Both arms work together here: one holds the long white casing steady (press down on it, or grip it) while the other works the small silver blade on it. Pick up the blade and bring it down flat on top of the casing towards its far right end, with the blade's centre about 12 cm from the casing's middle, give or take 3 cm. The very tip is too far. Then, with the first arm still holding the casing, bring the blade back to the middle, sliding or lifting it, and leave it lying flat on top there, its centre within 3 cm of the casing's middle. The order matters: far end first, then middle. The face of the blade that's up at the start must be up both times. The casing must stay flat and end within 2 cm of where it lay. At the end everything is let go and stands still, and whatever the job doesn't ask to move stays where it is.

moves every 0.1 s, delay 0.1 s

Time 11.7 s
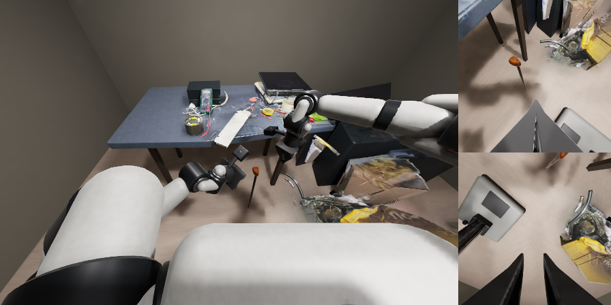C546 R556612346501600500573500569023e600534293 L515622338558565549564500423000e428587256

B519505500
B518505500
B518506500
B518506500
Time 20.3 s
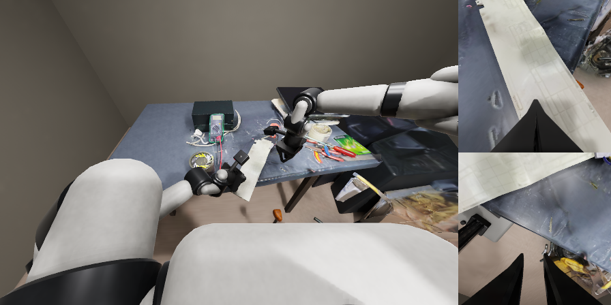C546 R556612347501600501572499569023e595521294 L516630340559563550564501423000e427584260

R500500500
R498500501
hold
R507512505 L501501500
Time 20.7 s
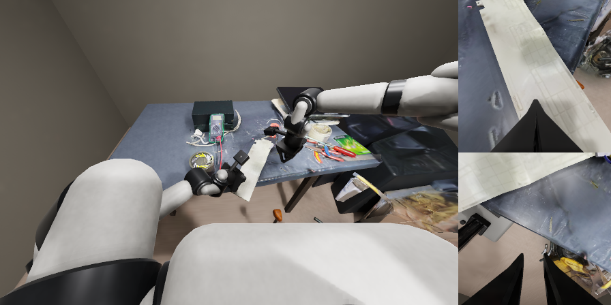C546 R557612346502600501572498569023e594520294 L516630340559563550564501423000e427584260

R515523511 L501502500
R519526513 L500502500
R510520505 L499503500
R503517503 L500502500
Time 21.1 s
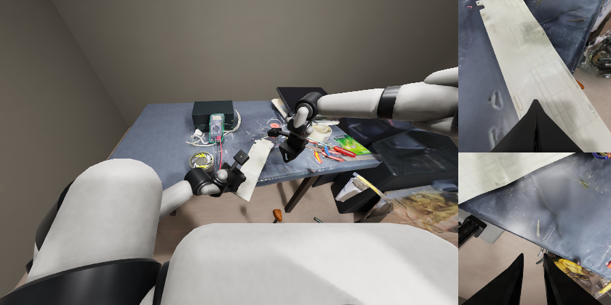C546 R562618351502600501573498568023e594523295 L516630340559563550564501423000e427584260

R501519502499500501500e501516504 L500503500
R502520501e502517503 L499503500
R503518499 L499503500e498495503
R503514499 L499503500e498495504
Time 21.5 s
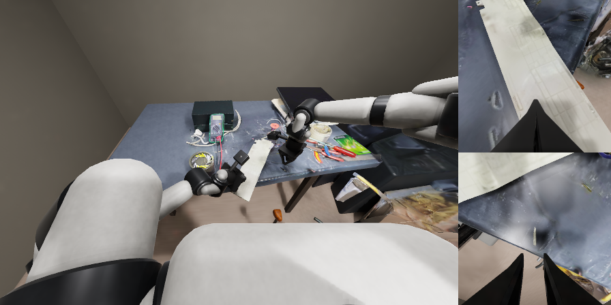C546 R563624352501600501573499569023e594527296 L516630340559563550564501424000e427584260

R501511500 L500504498
R500510500 L499503500
R500510501 L499503499
R501510501 L499503499
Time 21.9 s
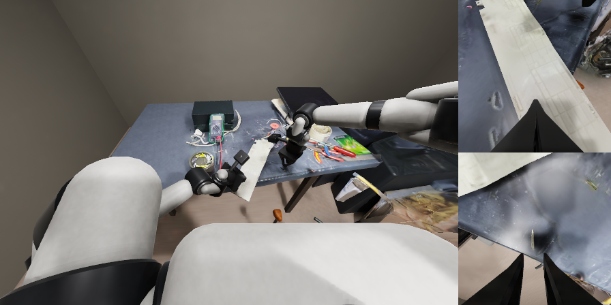C546 R564627353501600501573499568023e593529297 L516630341559563550564501423000e427583261

R500510500 L499503499
R500507499 L499503499
R500504499 L500503499
R500503499 L500503499
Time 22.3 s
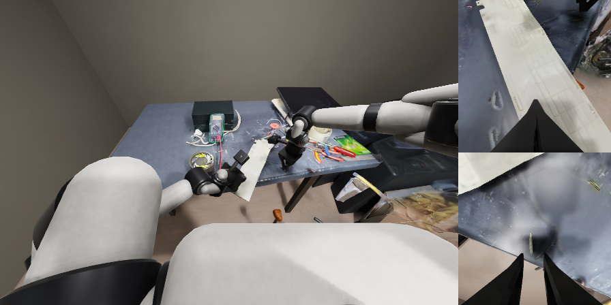C546 R564630353501600500573499568023e593531297 L516630340559563550564501423000e426583261

R500502499 L500503499
R500502499 L500502499
R500502499 L499502499
R500503499 L499502500
R500503499 L500502499
R500502500 L500502499
R500502500 L500502499
R500502500 L500502499
R500502500 L500502500
R500502499 L500502500
R499502499 L500502500
L500502500
L500502500
R499504500 L499502500
R498507499 L499502500
R498509499 L500502500
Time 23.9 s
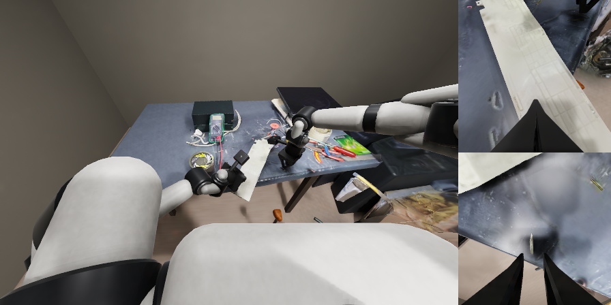C546 R564631352500600500573500568023e593531297 L516630340559563550564501423000e426583261

R499509499 L500502500
R500508500 L500502500
R501508501501501500500 L499502500
R501506501 L499502499
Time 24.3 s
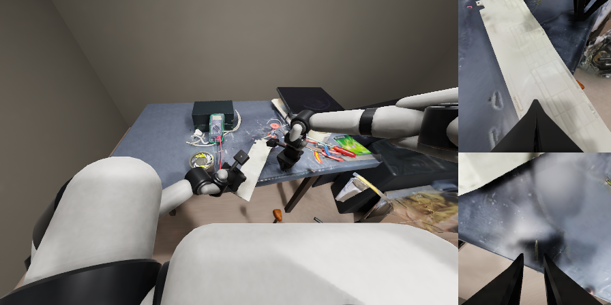C546 R563634352499600499573501568023e593533298 L516630340559563550564501423000e426583261

R501505501 L500502499
R501504502 L500502500
R501505502 L500502500
R501506502 L499502500
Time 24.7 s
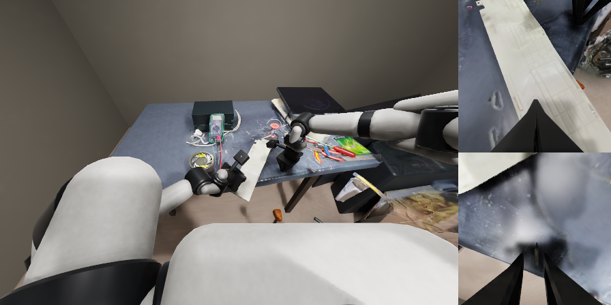C546 R563635352499600499573501568023e593534298 L516630340559563550564501423000e426583261

R501506502 L499502500
R500500500500500500500 L500502499
L500502499
L500502500
hold
R501501501500500500495 L500502500
R500502501500500500495 L499502500
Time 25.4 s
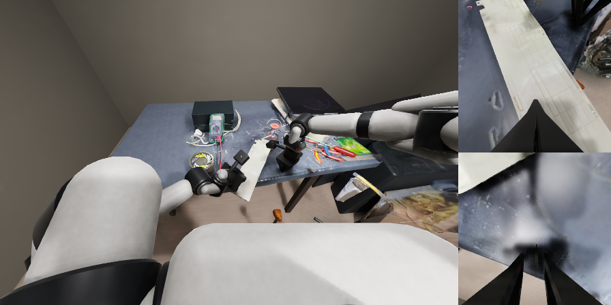C546 R563636352499600499573501568022e592535298 L516630340559563550564501423000e426583261

R500503500500500500495 L499502499
R500503500500500500495 L500502500
R500503500500500500495 L500502500
R499503499500500500495 L500502499
